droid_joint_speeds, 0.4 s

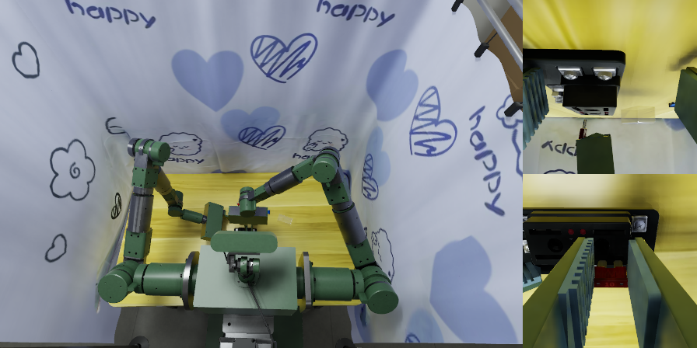R joints -131 -114 160 -103 -34 -48 -85, 270 24 52, -11 1 -99, -1 -100 -1, 18. L joints -34 98 -107 130 -114 46 11, 280 87 21, 0 -80 -60, 100 0 -1, 66. Camera -158 -47 1252, 50 2 -86, 3 -100 -1

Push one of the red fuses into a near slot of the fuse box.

[0.00, 0.00, -0.01, -0.02, -0.01, 0.02, 0.01, 0.96, 0.00, 0.00, 0.00, 0.00, 0.00, 0.00, 0.00, 0.23]
